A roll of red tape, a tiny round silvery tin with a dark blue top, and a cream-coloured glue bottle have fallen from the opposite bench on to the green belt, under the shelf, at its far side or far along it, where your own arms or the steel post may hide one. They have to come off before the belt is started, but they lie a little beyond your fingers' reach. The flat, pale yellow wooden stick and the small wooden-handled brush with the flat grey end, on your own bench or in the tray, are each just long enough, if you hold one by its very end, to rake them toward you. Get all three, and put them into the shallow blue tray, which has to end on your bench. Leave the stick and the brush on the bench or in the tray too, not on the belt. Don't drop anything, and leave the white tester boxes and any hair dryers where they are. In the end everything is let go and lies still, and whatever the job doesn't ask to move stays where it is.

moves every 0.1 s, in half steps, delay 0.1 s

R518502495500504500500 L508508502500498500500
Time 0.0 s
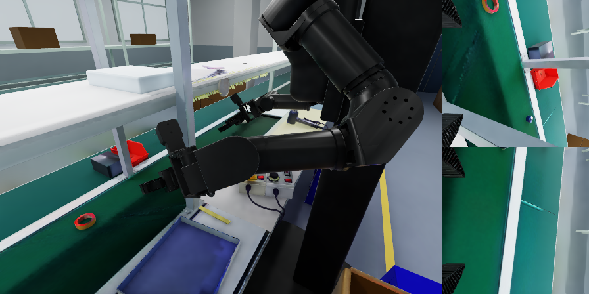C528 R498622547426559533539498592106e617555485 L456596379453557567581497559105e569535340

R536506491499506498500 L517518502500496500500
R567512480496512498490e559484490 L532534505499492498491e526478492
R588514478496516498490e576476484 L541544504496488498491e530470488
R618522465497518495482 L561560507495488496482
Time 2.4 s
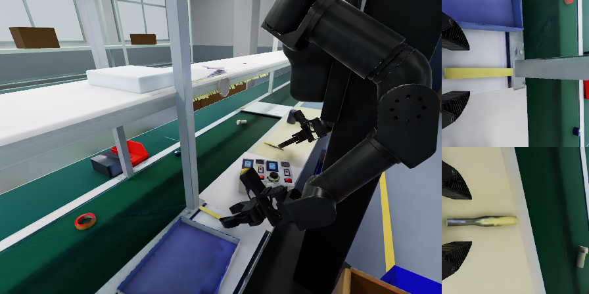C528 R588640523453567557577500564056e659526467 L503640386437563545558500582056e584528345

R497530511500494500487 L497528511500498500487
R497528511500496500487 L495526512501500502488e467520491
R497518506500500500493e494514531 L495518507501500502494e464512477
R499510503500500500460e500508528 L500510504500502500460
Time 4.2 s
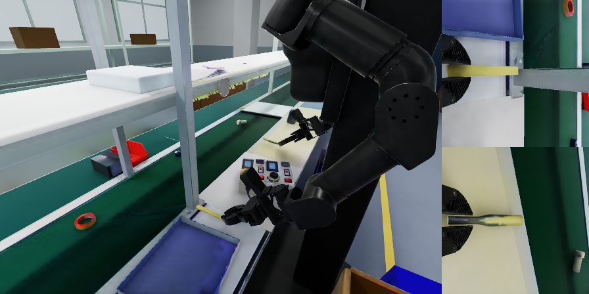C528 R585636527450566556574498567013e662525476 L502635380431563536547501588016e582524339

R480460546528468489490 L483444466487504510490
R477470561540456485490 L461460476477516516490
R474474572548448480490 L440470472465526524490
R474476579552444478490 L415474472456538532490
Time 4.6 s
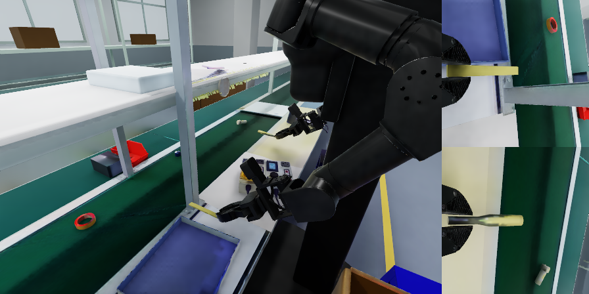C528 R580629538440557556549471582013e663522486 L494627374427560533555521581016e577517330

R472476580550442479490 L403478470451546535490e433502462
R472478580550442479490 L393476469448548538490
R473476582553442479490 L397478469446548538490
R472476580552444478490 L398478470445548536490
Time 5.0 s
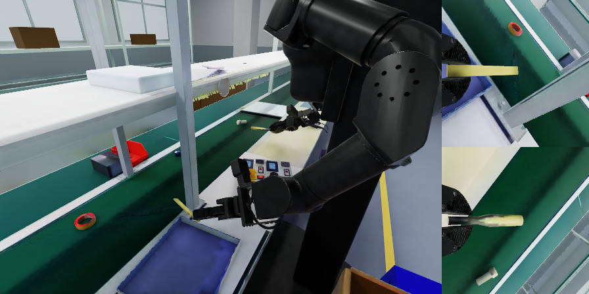C528 R574624552426548546506436576013e661520504 L475623369425554537566562543016e563517324

R471476583552444478490 L395478472446548538490
R469474587554446474490 L391480481445546536490
R468476589555450471490 L387482488441544533490
R462474591555454467490 L382482502439542534490
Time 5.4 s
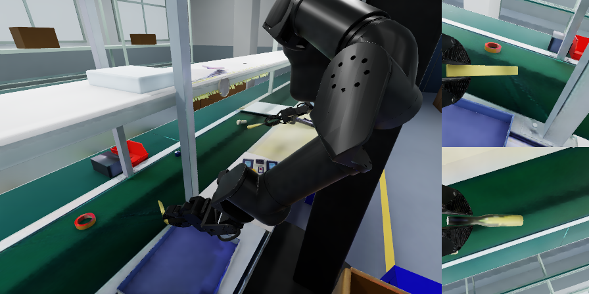C528 R568620568419548534467415541013e655516520 L453619364425551541552585490016e547517320

R460476596557458463490 L382486511438540533490
R455474599558466460490 L380490524437536531490
R453476600559472458490 L375490531434534530490
R447474601560480457490 L371490548433532529490
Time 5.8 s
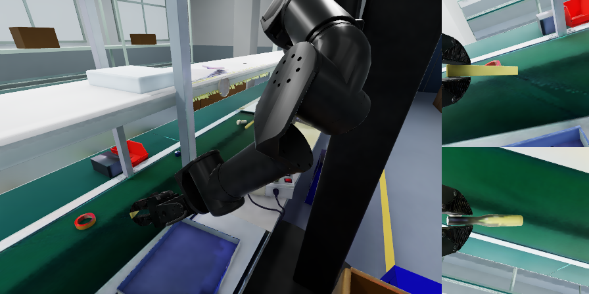C528 R561616589427558536436423493013e648512531 L429617368424553537523576439016e529520322

R446474604563486457490 L366490555432530529490
R443474601563492457490 L365490558434526530490e419548560
R444476605563498457490 L367492557436524529490e423550571
R448478594555498464490 L383494553443522525490
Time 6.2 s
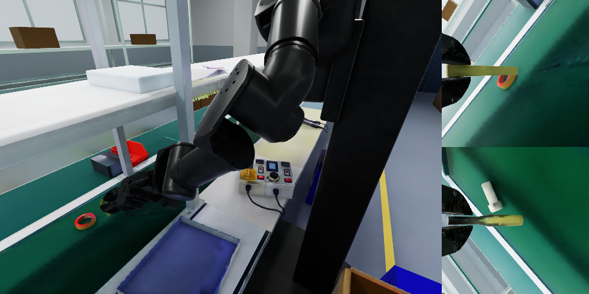C528 R552612610444558559417461460013e639516536 L402616378419552526495538408016e513526332

R453482584549498468490 L395494546451520523490
R464486571540500473490 L418498535460514518490
R471492555531502478490 L433498529468510513490
R480494539522502485490 L456500520477508508490
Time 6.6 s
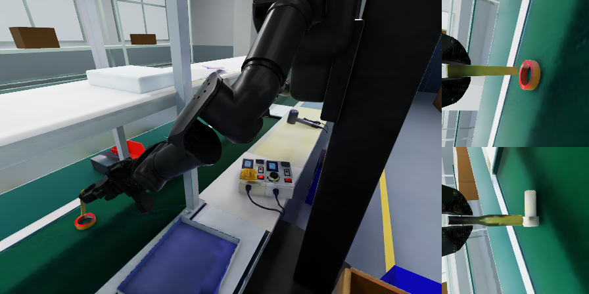C528 R544609625455548575413493452013e629525537 L385614385415548521480507402016e502532343

R487496526513500490490 L470500512485504506490
R495500512506500494490 L489504504492502502490
R500502504 L498506501
R502504499 L502506499
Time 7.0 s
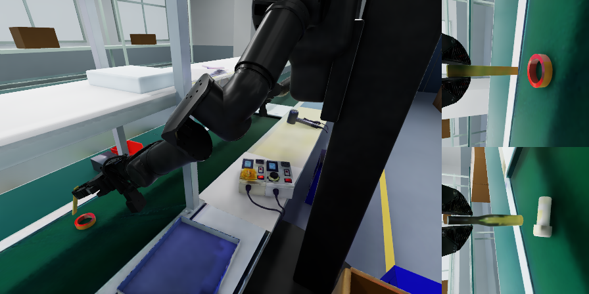C528 R542608628456545578413500451013e625527537 L381614387414547520477500403016e499533348

L502506499
L503504501
L504504502
L503504501
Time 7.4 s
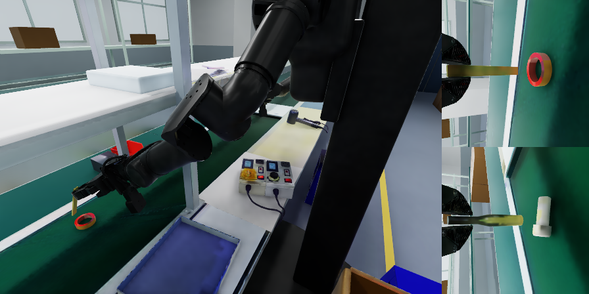C528 R543608628457545578413500451013e625527537 L381614387414547520477500403016e499533348

L502504499
hold
hold
hold
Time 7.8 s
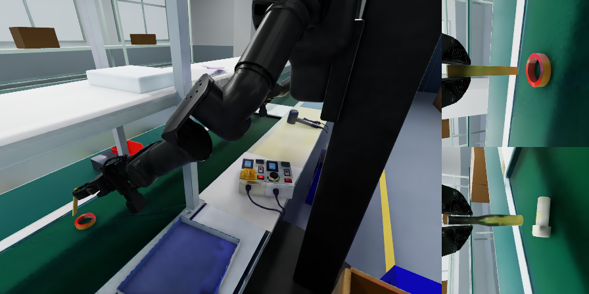C528 R543608628457546578413500451013e624528536 L381614387414547520477500403016e499534349

R502514503 L498518501
R503528510 L497534502
R498540513 L498532501
R494544517 L499520498
R493538513 L526508492
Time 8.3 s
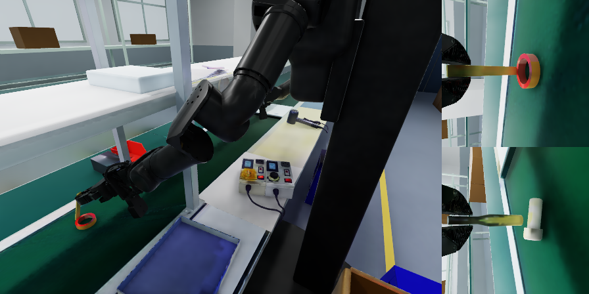C528 R543616630457546578413500451013e620532535 L381621387414547520477499403016e500536351

R495528512 L551500489
R502514499 L570502481
R508506486 L573500479
R518502467 L577500482
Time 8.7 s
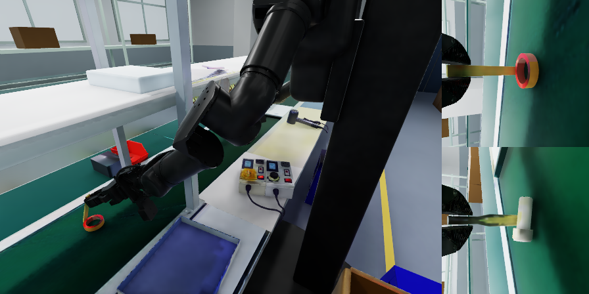C528 R543620630457546578413500452013e616535533 L393621384414547520478500403016e505534344

R528500456 L576500480
R528500452 L575500483
R528500452 L574502481
R519498464 L558500485
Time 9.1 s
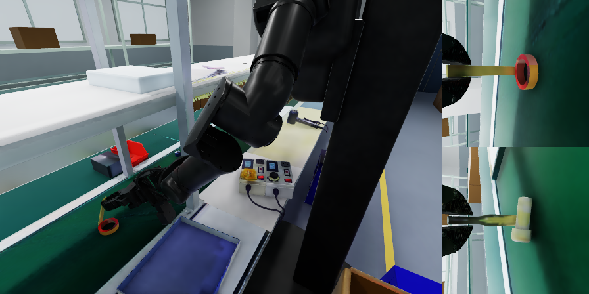C528 R548620621457545578412500452013e623534531 L408621381414547520478500403016e511531336

R516500475 L541500488
R507498489 L518496495
R503498498 L503496498
R500496504 L496494498
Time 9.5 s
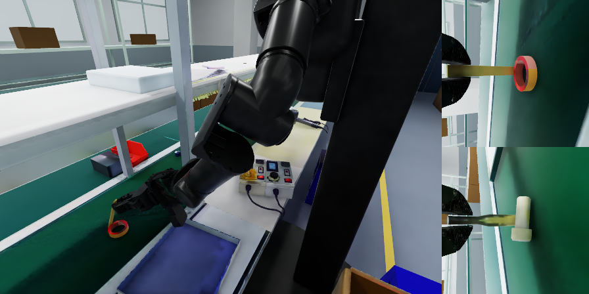C528 R550621617457546578413500451013e627533531 L414622380414548520477500403016e514529333

R500494504 L496494498
R499494503 L496496498
R499494503 L496496500
L496496500
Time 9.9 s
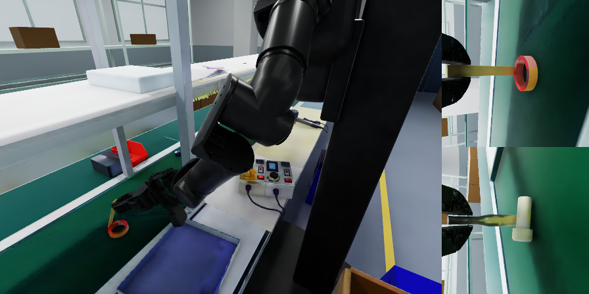C528 R550620617457546578413500451013e627533531 L414621379414547520477500403016e514529333

L497496499
hold
hold
hold
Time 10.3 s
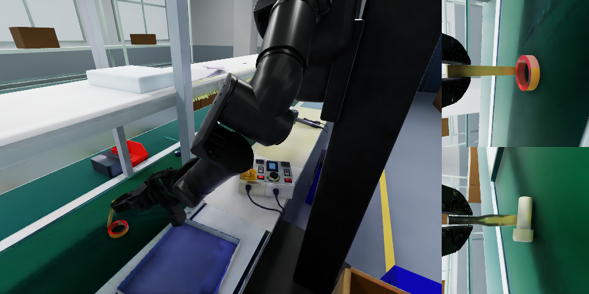C528 R550620617457546578413500451013e628532531 L413621379414547520477500403016e513528332

hold
R509500483 L498482501
R519500464 L494464501
R529506445 L495458498504498500490
R533506433 L502462496510498497490
R533506436 L516480488520494491490
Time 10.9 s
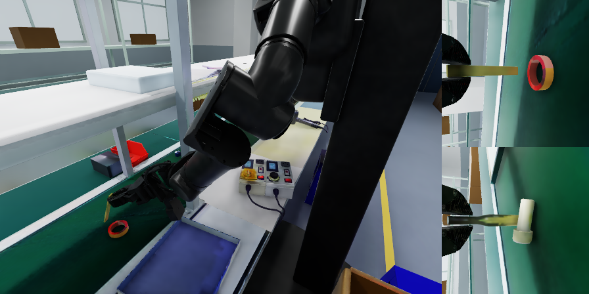C528 R555619609457545579412500452013e633530530 L413613379414547520479503402016e513523329

R528506443 L524494482527490487490
R515486469 L542508469540486482490
R503466489 L549508461552482478490
R492442507 L558512449559478474490
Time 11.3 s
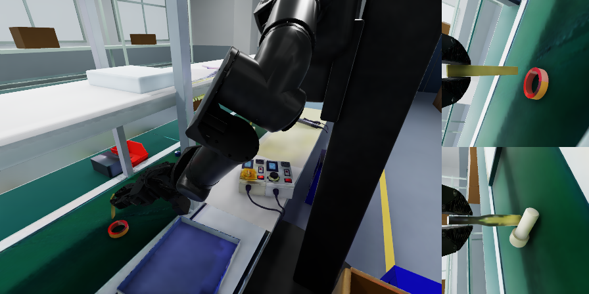C528 R558616602457546578412500452013e638525530 L419613374418551526492534406016e515517324

R491434508 L561510449562476472490
R478450494500496500490 L562512447564474471490
R468472479500492500490 L561510449565474472490
R444494454500488500490 L559512446561470474490
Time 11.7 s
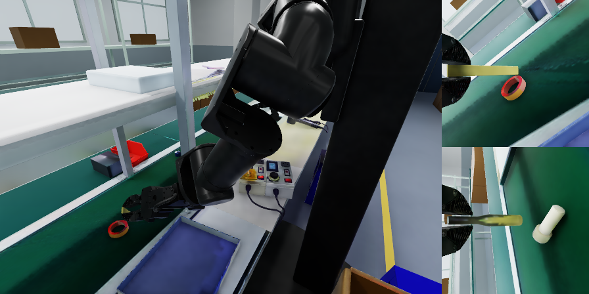C528 R554606602455545577413500450013e639519534 L431615365423552537518573434016e521511319

R427502440500486500490 L557514442560466473490
R403508417498482501490 L554514444561464474490
R389508409498478501490 L552514445558462476490e556516498
R379508403498478501490 L554518444557458475490
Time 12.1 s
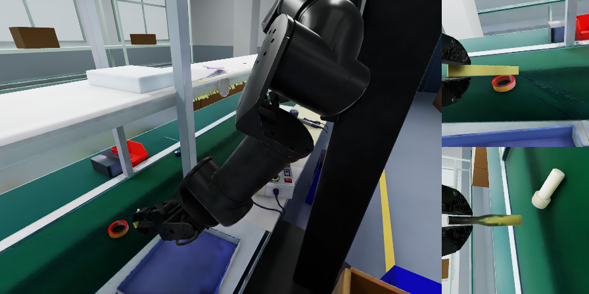C528 R537607587446545571421501439013e636524533 L443618355423549541545587479016e531511317

R379506403498478501490 L550516446558456476490
R375504401498478501490 L547516448553454477490
R376504402498478501490 L548520450552452475490
R375502401498476501490 L548520455552450475490
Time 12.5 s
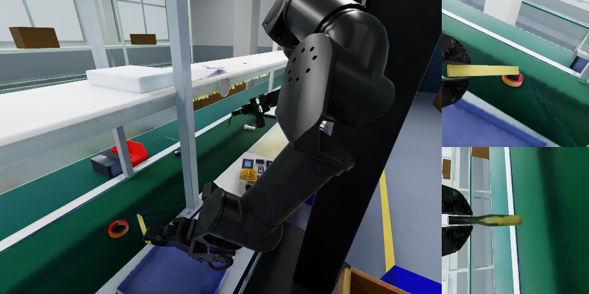C528 R513609568436546562431501428013e627534529 L453621345420548534559575532016e541515318

R376504402498476501490 L548522455551448476490
R377504404498478501490 L550522458551450476490
R378504402498478501490 L551522455550450474490
R378504402500476500490 L549520456548450475490
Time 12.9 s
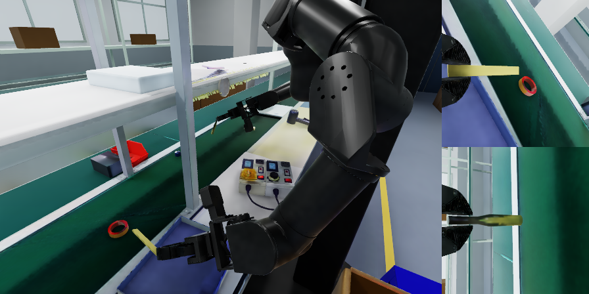C528 R489610548427547550444500417013e613542524 L462625336419553523549544575016e551519321

R378504402500476500490 L547518462549450477490e556502514
R376504402500476500490 L543518466544456480490e549500514
R376504402500476500490 L538516469538462481490
R384504409500478500490 L528526477527474487490
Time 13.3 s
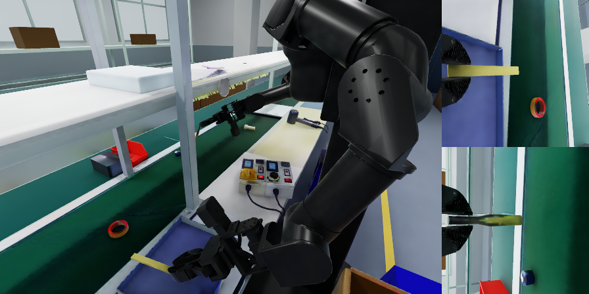C528 R465612529420547537458500409013e595547518 L470629329422560515525509596016e559520324

R392502414500480500490 L525538483518482492490
R412502430500484500490 L519556489509488495490
R428500442500486500490 L516564496503496498490
R452504460500492500490 L509552500
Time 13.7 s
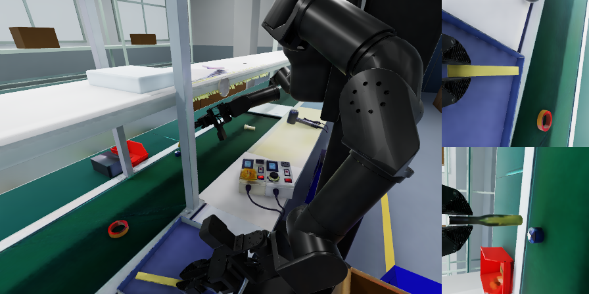C528 R447612514416547527470500405013e580548512 L475639327423562514518500598016e561525327

R465502471500494500490e460488495 L506538499
R482502485e477490504 L503518501500498500521
R491496496 L503508501500498500521
L502502499500498500518
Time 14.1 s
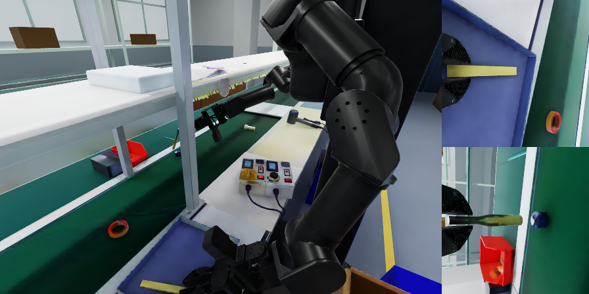C528 R443612511415547525472499404013e574546511 L475643326423562514518500598029e560531331

L503502501500500500508
hold
hold
hold
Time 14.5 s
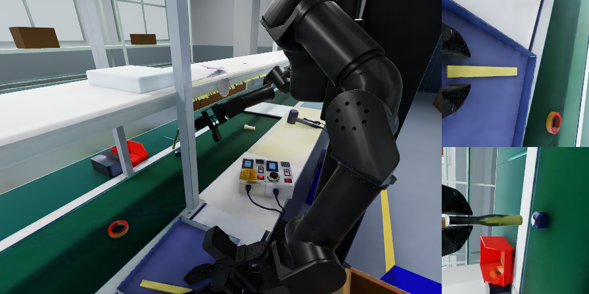C528 R443612511415547525472500404013e574546511 L475644326423562514518500598036e560530331

hold
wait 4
R497516502 L500478500
R491530505 L500456500
R491538505 L489446501499498498500
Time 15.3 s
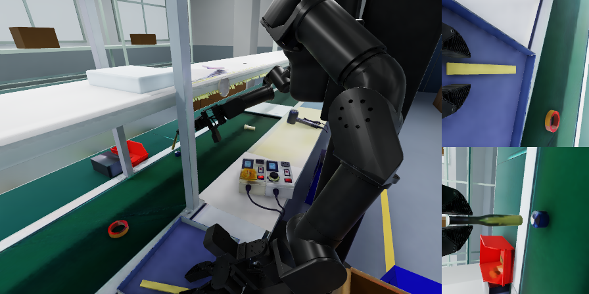C528 R442615511415547524472500404013e572546509 L476640327423562514518500598036e561527329

R491536508 L483448510
R504524502 L455466535501496497512
R518514499 L438486549499492494512
R537508493 L404494578501492493523
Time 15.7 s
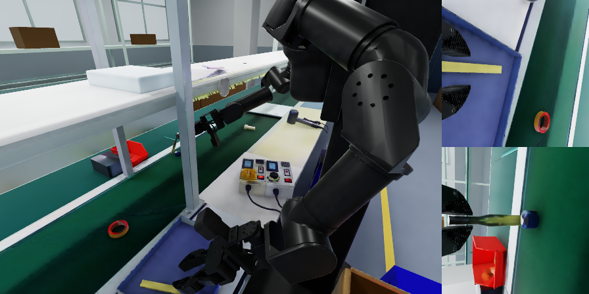C528 R441620511415547524472500404013e571547507 L469634332425565509513500599044e558522324

R553506488e543506531 L383500594502490492518
R560506484e547504535 L368498607502488492527e435554523
R556504482 L367500610501488493520e430566539
R542502485 L363496607502486495527
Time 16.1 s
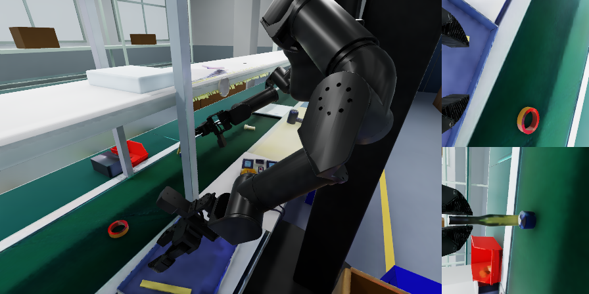C528 R452620508415547525472500404013e578548511 L446636350429571502503501600072e545529328

R531502489 L368500607502486492519
R517502497 L373506600502490495519
R509504500 L379512594501494497511
R504502502 L402520578502496499506
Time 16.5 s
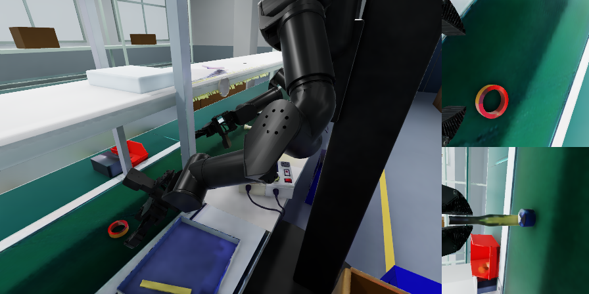C528 R455620507415547524472500404013e582548513 L422639369433574497496500600095e529541341

L417522565
L446520542
L464512530
L483506514
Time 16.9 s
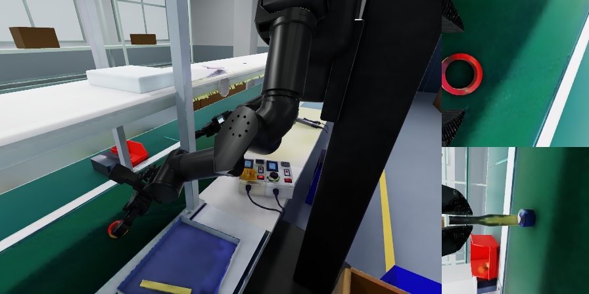C528 R455620507415547524472500404013e582548513 L409642379433574497495500600097e518546352

L496502505e501506513
hold
hold
hold
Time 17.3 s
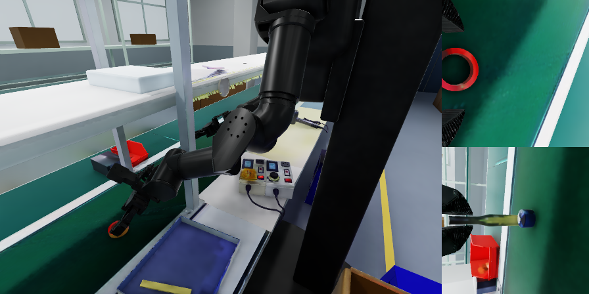C528 R456620507415547524472500404013e583548513 L409642379433574497495500600097e517547355

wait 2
R519500496 L496508498
R537500493 L492514498
R559504487 L488520500
R569502484 L487522501
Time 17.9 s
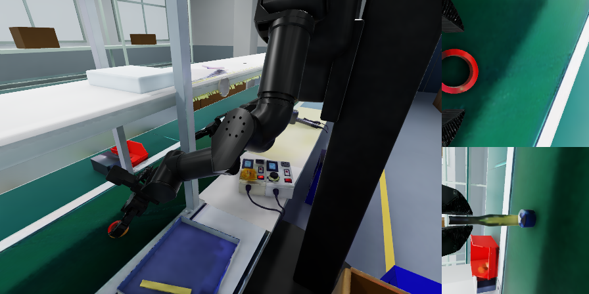C528 R462620506415547525472500404013e588548515 L408645379433574497495500600097e515547357

R573502482 L488518500
R571502483 L491512500
R556502485 L496506500
R541504488
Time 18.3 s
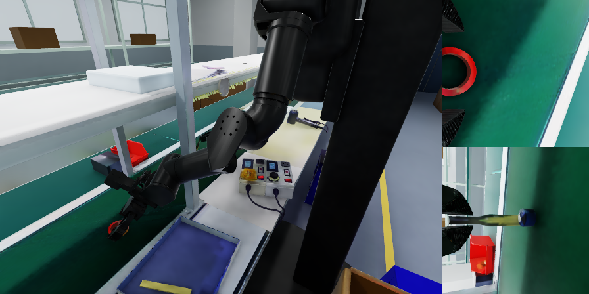C528 R475620504415547525472500404013e598548518 L406648379433574497495500600097e513548360

R519500494 L498500501500500500460
R505500497 L498500501500500500460
R500500500 L499500503500500500460
L501502502500500500460
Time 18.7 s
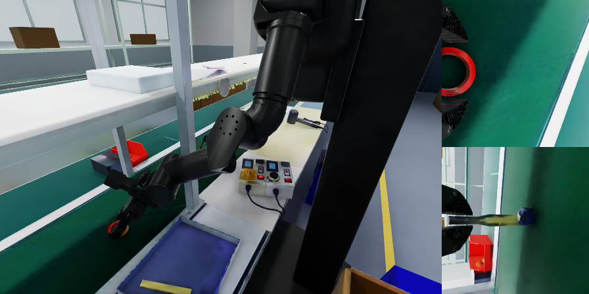C528 R478620503415547524472500404013e601548518 L406647379433574497495500600063e513548360

L501500502500500500460
L500500500499500498460
L500500500499500498460
hold
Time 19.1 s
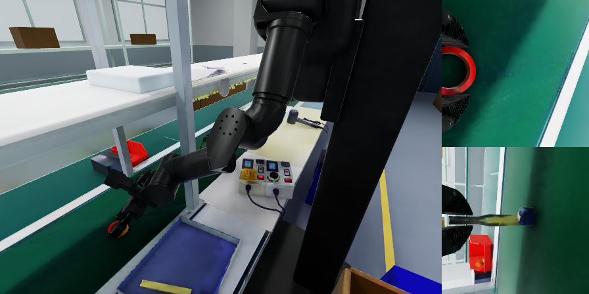C528 R478620503415547524472500404013e601548518 L406647379433574497495500600063e513548360

hold
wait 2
R496478500 L506484499
R494458501 L513468499
R493446504498502504490 L520444498
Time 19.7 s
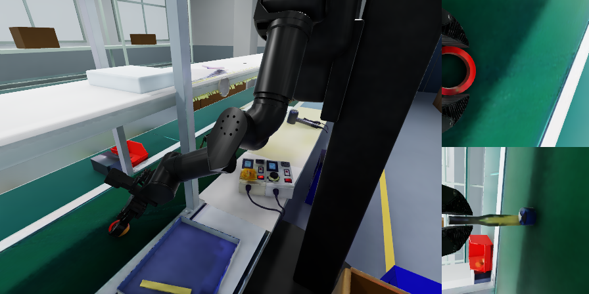C528 R478617502416548524472500404013e601547520 L408645379434575496495500600063e515547356

R499450507495504503490 L526430497
R519472510484510504490 L539436487499508503490
R534488515475516509490 L548448480499514503490
R562508520460524511490 L571472455500520500490
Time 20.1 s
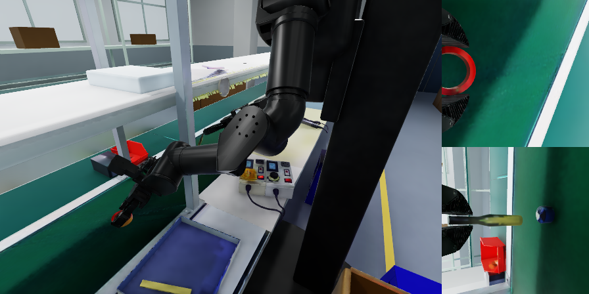C528 R480610505415546526466488407013e607545521 L415633377433574499499500600063e523542344

R578512525449530515490 L583484444500526500490
R596516531441536517490 L604496423497532499490
R604518533436540518490 L611498421498536501490e575426425
R609518535435542519490 L609500417497534499490e569432440
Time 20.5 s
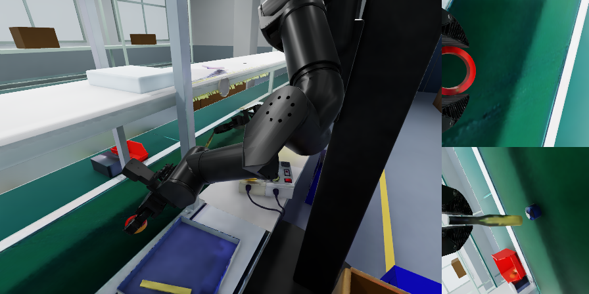C528 R497612510415546527449447432013e622544518 L434631366434574516522499597063e535530329

R608514533435542519490 L602500424497530499490
R607516534436542520490 L581500436497526499490
R602514534437542522490 L570506444497522499490
R601516532439544523490 L546518460498516501490
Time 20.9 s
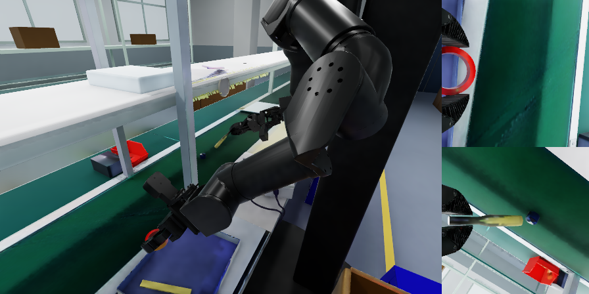C528 R518616517417547530447417483013e638539513 L451631354439574528541500591063e544521321

R599514533440546525490 L533534470500510500490
R598516532442548524490 L515550487
R596516535445550524490 L504558495
R592518533446552526490 L496546505
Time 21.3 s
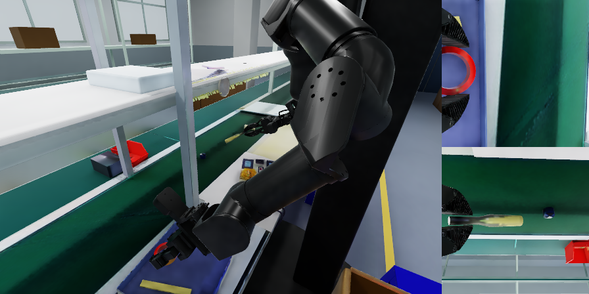C528 R537619523420546538467413536013e649532508 L456640350441575530545500589063e545523323

R590520534446554526490 L496532505
R591524536448554525490 L495514503
R592524537450556526490 L498504504
R591524536451558523490
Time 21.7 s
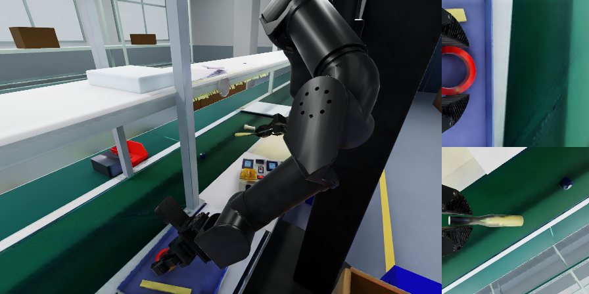C528 R555624529428549549505433574013e657527499 L456645350441575530545500589063e544528326

R592526533451558523490
R590524534450558526490
R592526533450558526490
R585522532456554523490
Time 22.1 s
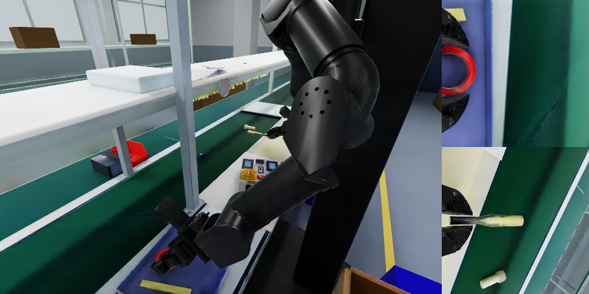C528 R572629535441557557548469582013e661525489 L456644350440574530545500589063e544528326

R579522529457550522490
R566524523466540517490
R555530515475530512490
R536542503486518508490
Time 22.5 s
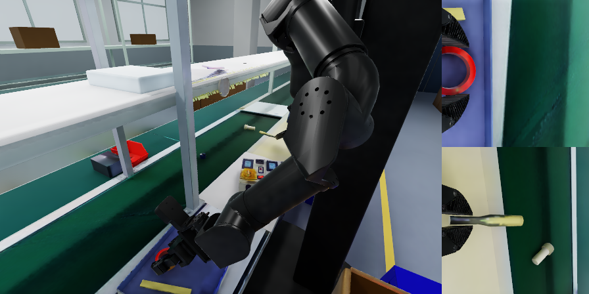C528 R586635538449566556573498569013e662524483 L456644350440574530545500589063e544528326

R526552497495510503490
R512546493
R506536494
R502518499501500502524 L499500498500500500518
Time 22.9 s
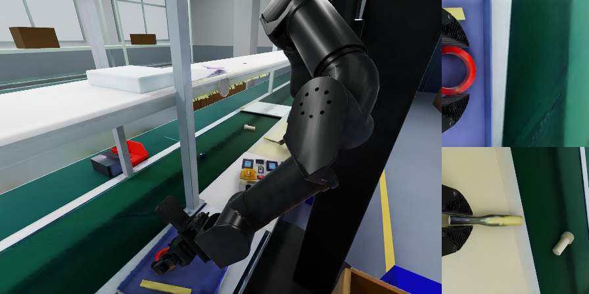C528 R590644537451566556575500566013e659528479 L456644350440574530545500589063e544528326

R500506500501500502524 L499500498500500500518
R498498501501500502521 L501500497497500499516
R498498501500500500508 L502500499499500498507
hold
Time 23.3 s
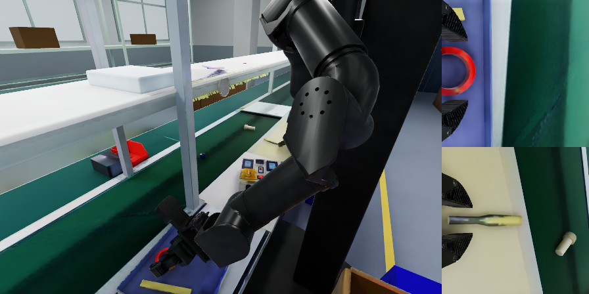C528 R590645537450566556575500566035e658530479 L456644350441575530545500589079e544528326

hold
hold
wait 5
R500482500 L503478498
R500464500 L511458496
